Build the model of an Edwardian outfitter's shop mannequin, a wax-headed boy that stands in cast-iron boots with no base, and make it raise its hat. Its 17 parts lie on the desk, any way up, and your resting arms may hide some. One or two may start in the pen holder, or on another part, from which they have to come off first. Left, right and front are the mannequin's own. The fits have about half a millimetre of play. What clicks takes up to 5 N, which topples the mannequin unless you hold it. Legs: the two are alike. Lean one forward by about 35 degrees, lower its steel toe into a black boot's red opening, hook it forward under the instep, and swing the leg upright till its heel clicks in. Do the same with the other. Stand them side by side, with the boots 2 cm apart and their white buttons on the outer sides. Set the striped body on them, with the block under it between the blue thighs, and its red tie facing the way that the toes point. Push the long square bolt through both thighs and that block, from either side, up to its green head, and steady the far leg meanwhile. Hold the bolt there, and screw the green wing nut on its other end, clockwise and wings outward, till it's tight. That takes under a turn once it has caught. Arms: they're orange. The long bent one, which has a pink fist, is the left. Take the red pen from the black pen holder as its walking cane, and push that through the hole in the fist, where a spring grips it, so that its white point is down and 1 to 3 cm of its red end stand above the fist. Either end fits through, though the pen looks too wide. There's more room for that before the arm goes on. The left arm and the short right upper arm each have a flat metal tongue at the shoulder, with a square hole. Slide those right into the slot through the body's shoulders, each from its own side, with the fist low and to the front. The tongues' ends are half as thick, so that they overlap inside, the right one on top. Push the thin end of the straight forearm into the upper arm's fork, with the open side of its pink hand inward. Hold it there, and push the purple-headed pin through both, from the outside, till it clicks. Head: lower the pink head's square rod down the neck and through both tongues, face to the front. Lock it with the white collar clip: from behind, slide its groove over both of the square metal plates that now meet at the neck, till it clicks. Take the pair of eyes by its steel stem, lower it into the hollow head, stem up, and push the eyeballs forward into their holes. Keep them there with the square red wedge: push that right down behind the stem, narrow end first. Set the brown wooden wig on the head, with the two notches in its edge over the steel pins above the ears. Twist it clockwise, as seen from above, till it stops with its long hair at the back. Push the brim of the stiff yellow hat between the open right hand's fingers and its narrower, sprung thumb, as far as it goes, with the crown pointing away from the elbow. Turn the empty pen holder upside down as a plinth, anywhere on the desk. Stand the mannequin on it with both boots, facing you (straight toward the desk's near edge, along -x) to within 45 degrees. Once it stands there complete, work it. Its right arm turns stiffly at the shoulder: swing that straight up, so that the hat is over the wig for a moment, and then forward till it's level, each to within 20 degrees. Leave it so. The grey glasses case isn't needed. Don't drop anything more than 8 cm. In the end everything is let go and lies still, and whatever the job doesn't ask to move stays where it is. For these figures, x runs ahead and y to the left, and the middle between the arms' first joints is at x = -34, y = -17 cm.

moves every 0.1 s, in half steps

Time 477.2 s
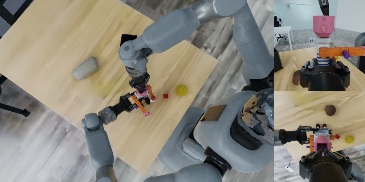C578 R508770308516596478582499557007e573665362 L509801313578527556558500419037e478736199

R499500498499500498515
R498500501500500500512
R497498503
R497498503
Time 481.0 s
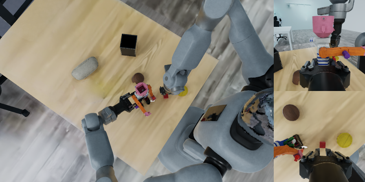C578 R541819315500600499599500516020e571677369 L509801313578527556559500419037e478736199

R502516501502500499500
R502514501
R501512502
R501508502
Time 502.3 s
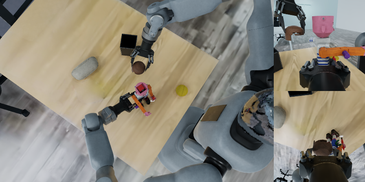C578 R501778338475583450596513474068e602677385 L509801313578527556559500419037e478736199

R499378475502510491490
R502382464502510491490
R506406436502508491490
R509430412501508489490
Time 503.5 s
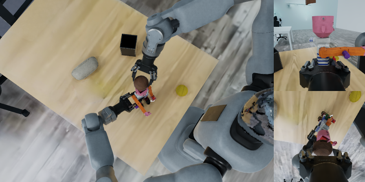C578 R504756312480587454592500461068e601660374 L509801313578527556559500419037e478736199

R503514491
R503514491499502498490
R502512491
R502512491
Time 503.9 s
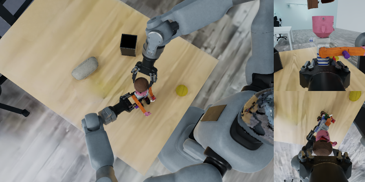C578 R505758310480587454592500460068e600661374 L509801313578527556559500419037e478736199

R502512493
R503506495
R501502496
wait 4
R499506498499502502490
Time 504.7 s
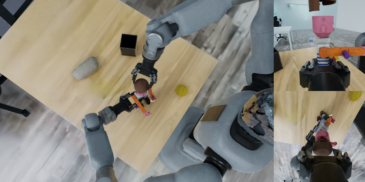C578 R505759310480587454592500460068e599661374 L509801313578527556559500419037e478736199

R499510498
R503512497499504504490
R501510498
R506506498
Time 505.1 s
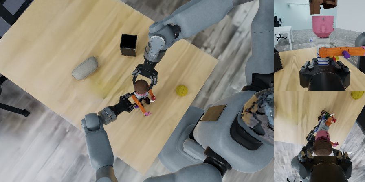C578 R505761309477586454591502458068e600662375 L509801313578527556559500419037e478736199

hold
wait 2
R501508502
R501514502
R501518502
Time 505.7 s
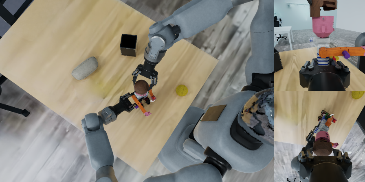C578 R505763309477586454591502458068e600663375 L509801313578527556559500419037e478736199

R501520502
R500520500
R502518499
R502512499
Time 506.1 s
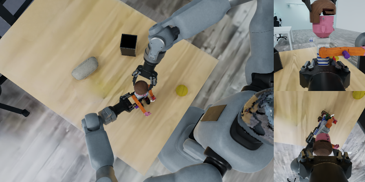C578 R504766309477586454591502458068e599664376 L509801313578527556559500419037e478736199

R502510499500498500490
R499508498500494500490
R500508500500502500490
R499506502500510500490
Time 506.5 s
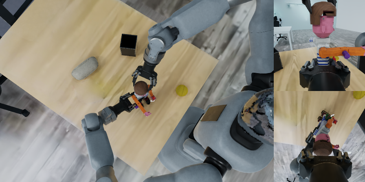C578 R504767309476585454590502457068e598664376 L509801313578527556559500419037e478736199

R502508501500504500490
R502510501500496500490
R502512501
R501512502
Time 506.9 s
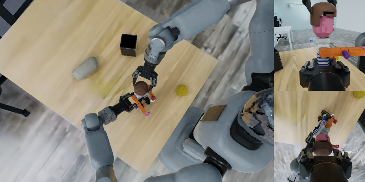C578 R504767309476585453591502458068e599665377 L509801313578527556559500419037e478736199

R501512504
R501512504
R501510504
R501510504
R503510503
R503510503
R501510504
R501508504
R501508504
R501508504
R503508503
R503510503
R501510504
R501502504
R501494504
R503496503
hold
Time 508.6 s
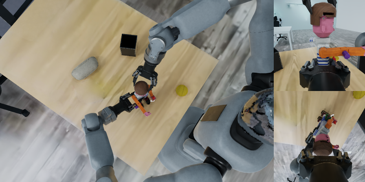C578 R505767309477585453591502458068e599665377 L509801313578527556559500419037e478736199

hold
hold
R500500500492500502490
R500500500485498505490
R501504502489494503490
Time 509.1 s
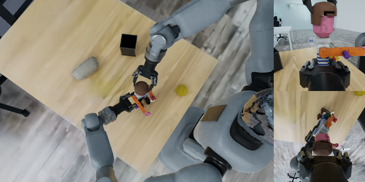C578 R505767308476582448591501459068e600667379 L509801313578527556559500419037e478736199

R501506502496492501490
R498504501500504500490
R499504502500518500490
R504504499500502500490
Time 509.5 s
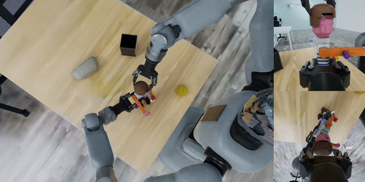C578 R505767309474581448590501456068e601668380 L509801313578527556559500419037e478736199

R506502498500482500490
R498502501500498500490
R496504501500518500490
R501504498500502500490
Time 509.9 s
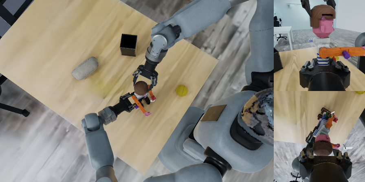C578 R505768309473581448590502456068e601668380 L509801313578527556559500419037e478736199

R502502499500482500490
R497502503500498500490
R497504503500518500490
R504504499500508500490
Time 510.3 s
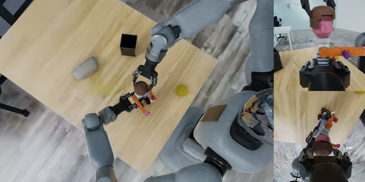C578 R504769309473581449590501455068e601669380 L509801313578527556559500419037e478736199

R504502499500492500490
R500502500500492500490
hold
hold
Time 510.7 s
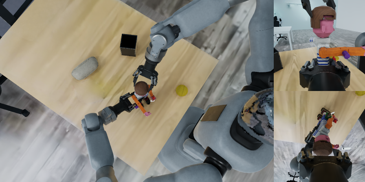C578 R505769309475581448591502458068e600669380 L509801313578527556559500419037e478736199

hold
R500506500
R500510500
R500508500
R500504500
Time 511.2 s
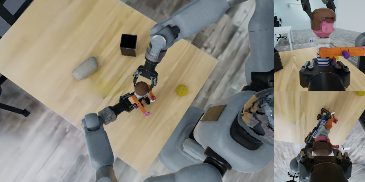C578 R505770309475581448591501459068e600669380 L509801313578527556559500419037e478736199

hold
hold
R500502500500516500504
R498502501500530500500
R502502501500534500500
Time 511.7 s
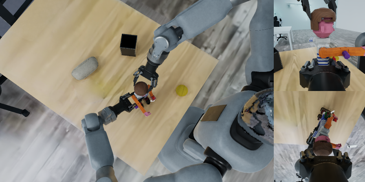C578 R504770309468581451584501446068e602669381 L509801313578527557559500419037e478736199

R502502501500534500500
R502502501502534499500
R502502501502532501500
R502502501501532502500
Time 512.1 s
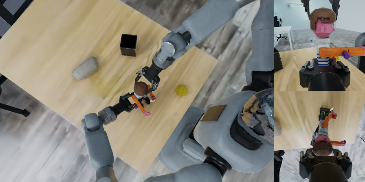C578 R503770309456581461568501427068e606669381 L509801313578527557559500419037e478736199

R504502501500534500500e505482488
R504502501502534499500e497474482
R505502503502532499500
R504502501502532499500
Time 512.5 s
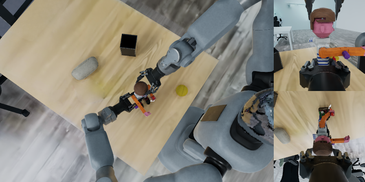C578 R503770310447581473546501411068e605666379 L509801313578527557559500419037e478736199

R504502499502532499500
R504502499502532499500
R504500499500532500500
R504500499500518500500
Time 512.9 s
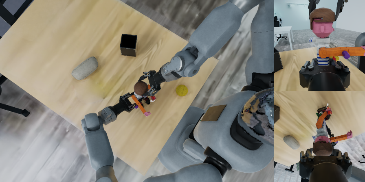C578 R503770310443581486525501403068e601663376 L509801313578527557559500419037e478736199

hold
hold
hold
R501500498500500500521 L499500498500502500540
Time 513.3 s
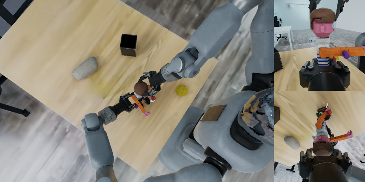C578 R503770310443581486524501403070e600662375 L509801313578527556558500419039e478736199

R502500499500500500521 L499500498500502500540
R500500500500500500516 L498498501500500500540
L501494504502500499540
L501494504502500499528
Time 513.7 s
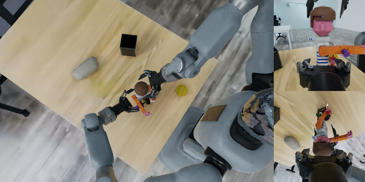C578 R503770310443581486524501403088e600662375 L509802312578527556558499419090e478736199

L501494504502500499517
L501494504502500499505
L501492504
L501494504
L501494504
R507488502 L488490493
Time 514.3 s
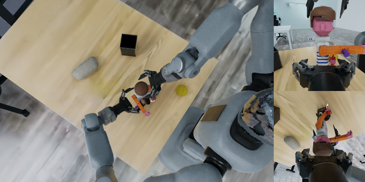C578 R504770310443581487524501403088e601662375 L509802312579527555558499418101e478736199

R513480502 L474486483
R520470502 L452480473
R521468502 L437476465
R521466502 L435476465
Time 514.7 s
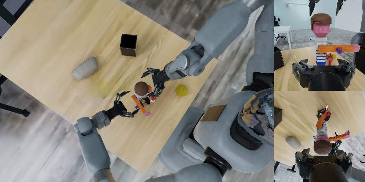C578 R507765311443581487524501403088e608660376 L501799305579527555557499418101e478734196

R525460505 L431476479497492503500
R527454506 L427472493493486506500
R528452508 L425466495493484506500
R516470504 L434468518493482506500
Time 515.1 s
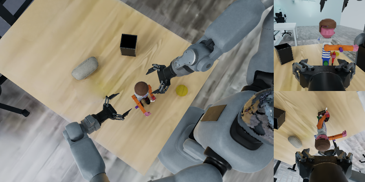C578 R512757313443581487524501403088e617659376 L487794304573532560565497424101e478730194

R504488499 L444472542492480507500
L449470553490480507500
L472478533493488504500
L489490541495488504500
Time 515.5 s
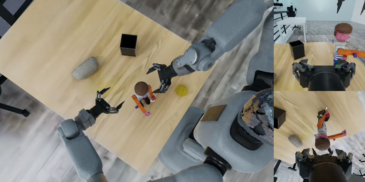C578 R513756313443581487524501403088e619659376 L478790312563539567574496433101e477726195

L493500561492484507500
L497494572490482507500
L502492549495490504500
L509500545495490504500
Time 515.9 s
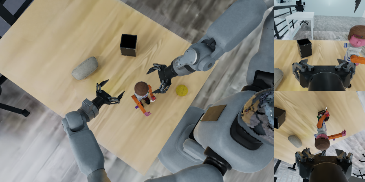C578 R513756313443581487524501403088e619659376 L476791324553546571582495442101e477725197

L508510560489482505500
L519506571489484505500e498510520
L518500547495490504500e500514513
Re504490493 L516500547495488504500
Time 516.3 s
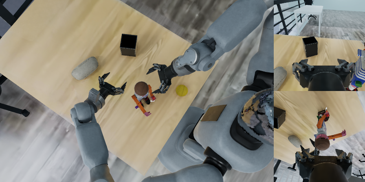C578 R513756313443581486524501403088e619659376 L478794335543553573588495453101e476726201

Re503490491 L513510559491482505500
R501502504 L526506572492484507500
R501504502 L523502547495492504500
L520502546495490504500e498514528
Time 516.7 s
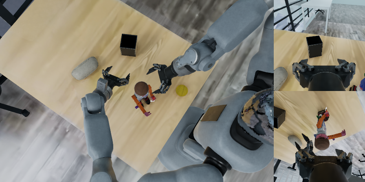C578 R513756312443581486524501403088e619658375 L480796346532559574593496463101e475727207

L512510559491482505500e499518538
L530508572491482505500
L523502547495490504500
L520504544493490504500
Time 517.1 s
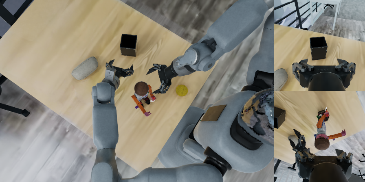C578 R513756313443581486524501403088e619657375 L483799357521565573597498474101e475730215

L511514557489482505500
L527510569491484505500
L516506545495488504500
L505512532496492501500e499478540
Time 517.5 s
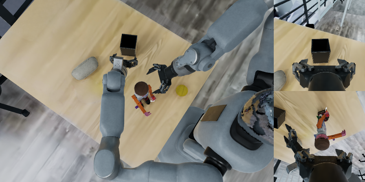C578 R513756313443581486524501403088e619657375 L487802368512570571599499484101e475732226

L500520529e499472540
L500518529499498502500
L496516522
Re504492493 L499512519498496501500
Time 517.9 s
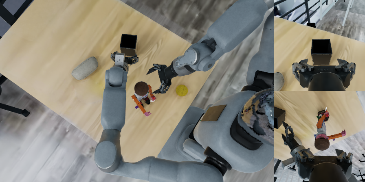C578 R513756313443581486524501403088e619657375 L487806373509571570599500486101e476729232

Re504492493 L500510515e501476523
L502506512e498468521
L495504510
L497504509
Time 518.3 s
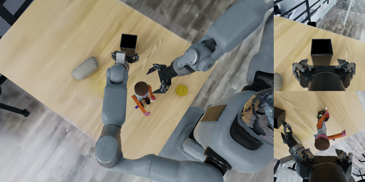C578 R513756313443581487524501403088e619657374 L487808375509571570599500487101e476726236

L500504513500498500500
L501506510e501480518
L502502506e500478515
L494496502
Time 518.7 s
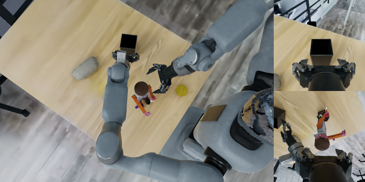C578 R513756313443581487524501403088e619656374 L488809377508571569599500488101e476724239

L497496503
L499496502
L499496502
L499496502
L499496502
L499496502
L501496502
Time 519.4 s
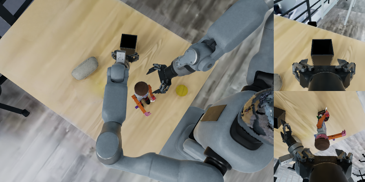C578 R513756313443581487524501403088e619656374 L487809377508571570599500488101e476724239

hold
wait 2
L503514518
L505528532
L503528522
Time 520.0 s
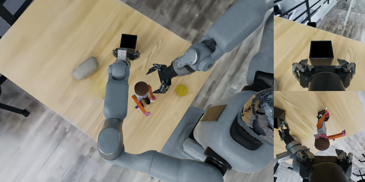C578 R513756313443581487524501403088e619656374 L489811381509571570599500488101e478725243

L496526516
L495522518
L501524518e508498527
L498520513e507496523
